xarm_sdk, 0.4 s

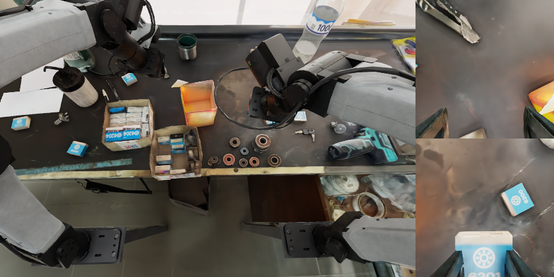R 321 -167 132, 44 -8 -89, -24 -97 -3, 34. L 460 147 133, 41 -14 -90, -27 -96 3, 63. Camera 52 -2 548, 41 -3 -91, -2 -100 2
right.set_servo_cartesian([321.4, -167.3, 131.8, -178.2, -26.6, -14.7])
right.set_gripper_position(298)
left.set_servo_cartesian([460.2, 147.3, 133.5, 178.3, -25.6, -14.9])
left.set_gripper_position(547)

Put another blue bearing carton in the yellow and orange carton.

right.set_servo_cartesian([341.1, -115.9, 135.5, -179.9, -25.3, -7.0])
right.set_gripper_position(268)
left.set_servo_cartesian([474.8, 176.1, 118.9, 180.0, -24.8, -3.1])
left.set_gripper_position(539)
